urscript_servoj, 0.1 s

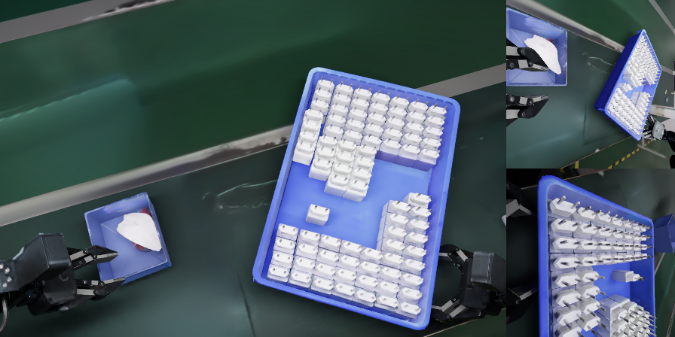R joints 52 -18 -24 -117 11 1 61, 176 -306 26, 39 57 -72, 82 -57 -1, 90. L joints 1 60 -18 -117 13 23 -63, 350 208 140, 3 -68 -73, -100 -5 0, 36. Camera 190 22 848, 33 -11 -94, -31 -95 0
servoj([0.9053, -0.3066, -0.4153, -2.0335, 0.1860, 0.0172, 1.0636]) # right
rq_move(41) # right
servoj([0.0133, 1.0500, -0.3146, -2.0434, 0.2303, 0.4074, -1.1067]) # left
rq_move(169) # left

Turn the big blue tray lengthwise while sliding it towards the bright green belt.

servoj([0.9276, -0.3055, -0.3536, -2.0970, 0.1730, 0.0871, 0.9635]) # right
rq_move(44) # right
